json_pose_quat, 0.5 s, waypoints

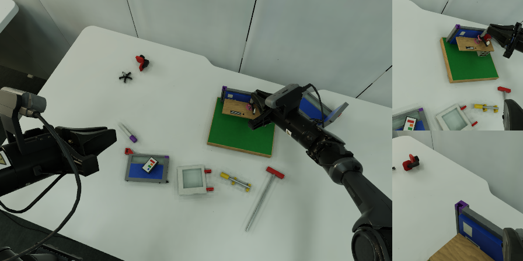R 556 -47 145, 59 74 -31, 78 -63 -1, 9. L 265 188 360, 72 -42 -56, -15 -87 46, 14. Camera 164 -1 733, 38 13 -92, 31 -95 0
{"right": {"position": [0.556, -0.047, 0.145], "rotation": [0.258, -0.733, -0.346, -0.526], "gripper": 0.009}, "left": {"position": [0.265, 0.188, 0.360], "rotation": [0.250, 0.883, 0.027, 0.398], "gripper": 0.014}}

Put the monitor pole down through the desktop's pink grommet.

{"right": {"position": [0.555, -0.047, 0.138], "rotation": [0.258, -0.733, -0.347, -0.525], "gripper": 0.000}, "left": {"position": [0.265, 0.187, 0.361], "rotation": [0.250, 0.882, 0.027, 0.398]}}
